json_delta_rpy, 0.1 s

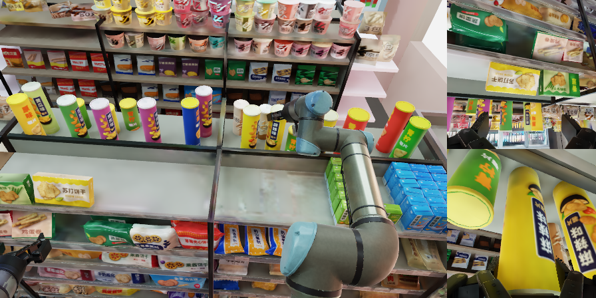R 969 -242 197, 68 21 -70, -29 96 0, 68. L 419 497 204, 85 26 -46, -29 96 1, 88. Camera 2 6 939, 72 -3 -69, -1 -100 3

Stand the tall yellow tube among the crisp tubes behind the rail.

{"right": {"position": {"x": 0.1, "y": 0.0, "z": 0.5}, "grip": 0.61}}
